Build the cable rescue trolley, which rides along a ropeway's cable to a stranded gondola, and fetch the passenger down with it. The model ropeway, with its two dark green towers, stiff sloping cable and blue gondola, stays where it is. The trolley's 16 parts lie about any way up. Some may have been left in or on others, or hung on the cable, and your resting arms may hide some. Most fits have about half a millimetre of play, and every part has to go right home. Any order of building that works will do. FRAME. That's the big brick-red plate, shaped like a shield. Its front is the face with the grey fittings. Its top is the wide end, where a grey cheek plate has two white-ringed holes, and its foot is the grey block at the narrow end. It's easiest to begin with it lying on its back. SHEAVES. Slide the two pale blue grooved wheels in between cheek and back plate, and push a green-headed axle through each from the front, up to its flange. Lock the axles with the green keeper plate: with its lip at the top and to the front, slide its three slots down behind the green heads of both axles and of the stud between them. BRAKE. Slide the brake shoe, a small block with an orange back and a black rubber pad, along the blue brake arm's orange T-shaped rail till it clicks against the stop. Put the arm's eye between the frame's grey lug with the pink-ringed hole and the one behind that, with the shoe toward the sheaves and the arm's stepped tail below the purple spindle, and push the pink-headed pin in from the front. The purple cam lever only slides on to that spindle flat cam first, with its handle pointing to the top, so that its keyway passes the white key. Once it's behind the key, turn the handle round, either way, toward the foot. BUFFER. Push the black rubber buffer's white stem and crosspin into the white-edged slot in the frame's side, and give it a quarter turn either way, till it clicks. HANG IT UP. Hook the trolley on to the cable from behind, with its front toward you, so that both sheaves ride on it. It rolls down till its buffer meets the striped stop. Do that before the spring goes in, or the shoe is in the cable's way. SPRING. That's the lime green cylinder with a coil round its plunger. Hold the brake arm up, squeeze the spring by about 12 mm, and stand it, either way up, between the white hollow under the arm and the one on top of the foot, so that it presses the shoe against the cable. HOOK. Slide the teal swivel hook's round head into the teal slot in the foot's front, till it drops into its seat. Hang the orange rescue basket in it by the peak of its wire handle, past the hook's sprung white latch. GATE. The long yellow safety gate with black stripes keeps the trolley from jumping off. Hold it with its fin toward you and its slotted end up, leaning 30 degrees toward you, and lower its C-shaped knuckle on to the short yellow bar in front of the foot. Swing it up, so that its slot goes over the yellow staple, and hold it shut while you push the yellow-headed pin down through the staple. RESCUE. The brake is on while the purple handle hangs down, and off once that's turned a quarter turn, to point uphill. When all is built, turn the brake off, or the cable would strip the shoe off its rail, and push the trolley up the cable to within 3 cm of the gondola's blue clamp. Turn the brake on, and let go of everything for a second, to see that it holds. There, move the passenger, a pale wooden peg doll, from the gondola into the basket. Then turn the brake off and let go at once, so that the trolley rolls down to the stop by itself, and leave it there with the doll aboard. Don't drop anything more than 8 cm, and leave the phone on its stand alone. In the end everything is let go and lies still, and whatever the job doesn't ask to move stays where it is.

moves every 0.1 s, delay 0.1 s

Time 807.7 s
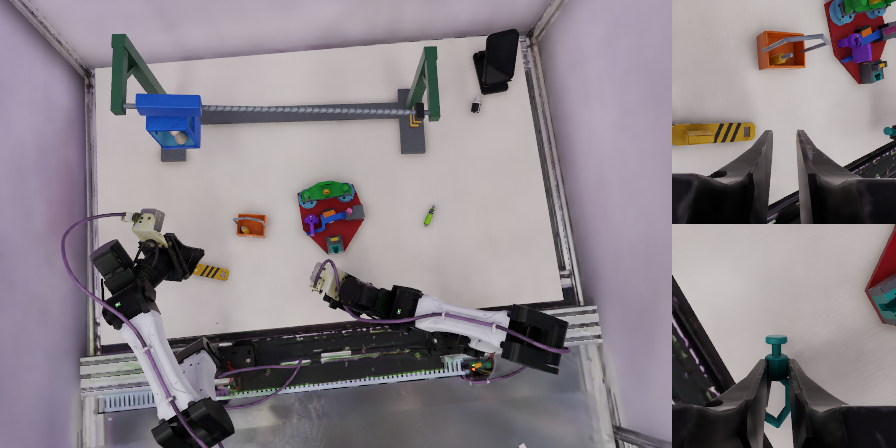C579 R498832273438574527544505589017 L424803293543561567587452489017

R499486531497531504490
R500486530497531503490
R501486530497531503490
R501486531497531503490
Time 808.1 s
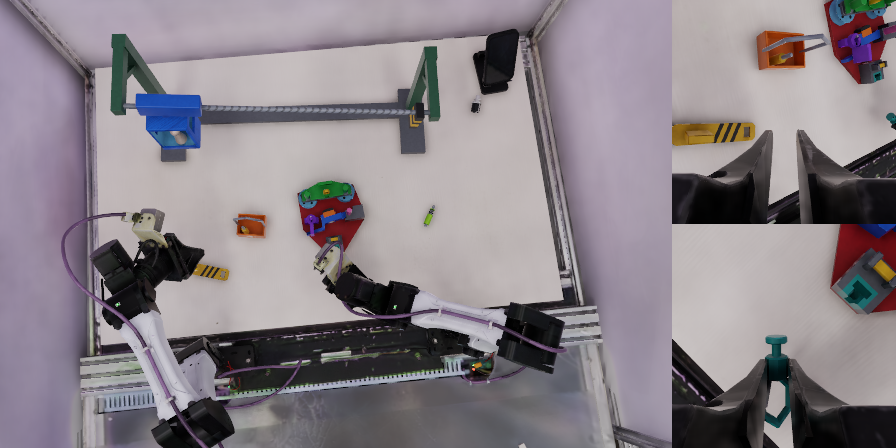C579 R497830278444574538564509577017 L424803293543561567587452489017

R502486531497531503490
R504487531498531503490
R504487530498531503490
R505487530498531503490
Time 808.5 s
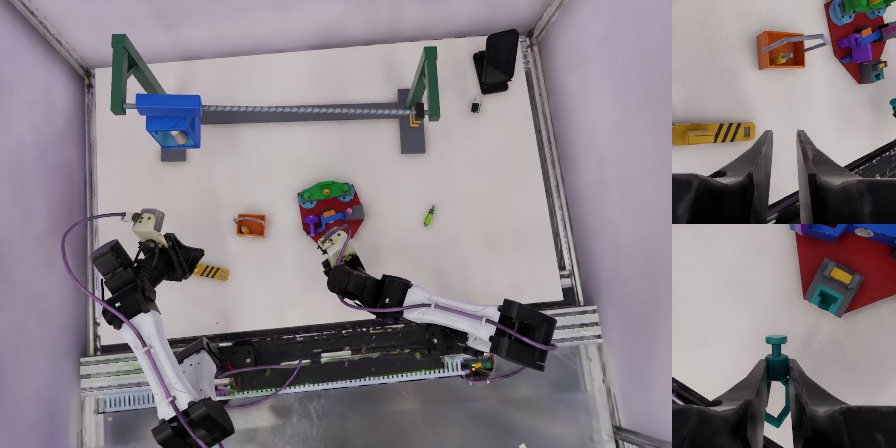C579 R497828285454574549581513557017 L424803293543561567587452489017

R505488530498532503490
R507488530498532502490
R507494526498528501490
R508499523499524501490
